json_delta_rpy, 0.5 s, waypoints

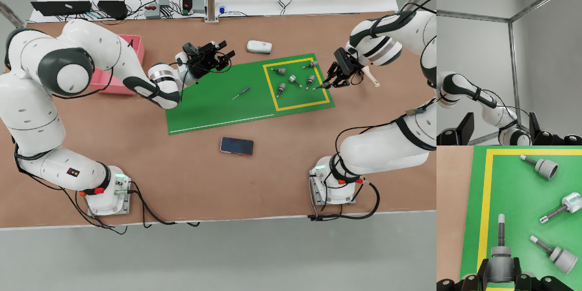R 421 -554 108, -9 39 -92, 98 19 -2, 30. L 424 -47 366, 14 -83 54, -9 54 84, 64. Camera -174 26 1018, 31 -2 -95, -4 -100 1

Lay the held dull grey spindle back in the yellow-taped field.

{"right": {"position": {"x": 11.1, "y": -2.3, "z": -21.7}, "rotation": {"roll": 1.6, "pitch": -1.0, "yaw": 0.1}, "grip": 0.00}, "left": {"position": {"x": 0.1, "y": 0.1, "z": -0.1}, "rotation": {"roll": 0.0, "pitch": 0.0, "yaw": 0.1}, "grip": 0.71}}
